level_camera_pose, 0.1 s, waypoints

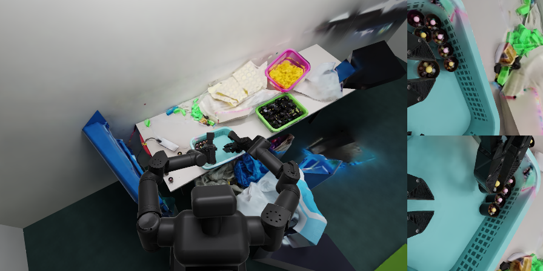R 153 1332 696, -55 79 27, 45 0 90, 17. L 38 1306 702, 0 74 67, 100 0 0, 27. Camera 1388, 0 86 51, 100 0 0
R538833424445579527545500590017 L509827426500574567600500500027

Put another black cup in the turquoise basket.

R538833424445579528545499589016 L510828426500574567600500501017
